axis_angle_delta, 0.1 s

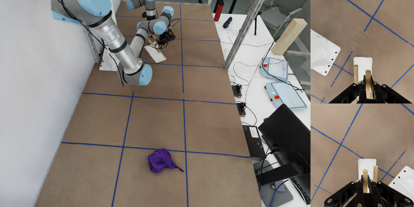R 402 16 177, -10 15 -98, -85 -53 0, 16. L 312 161 175, 8 -14 -99, 85 53 -1, 17. Camera 415 -1135 1004, -3 57 -82, 100 7 1

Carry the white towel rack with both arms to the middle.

right position: 0.5 -2.4 0.1; rotation: 0.00 0.00 -1.00 6.5; gripper: 0.0
left position: 2.3 -1.2 0.1; rotation: 0.00 -0.08 -1.00 6.5; gripper: 0.0
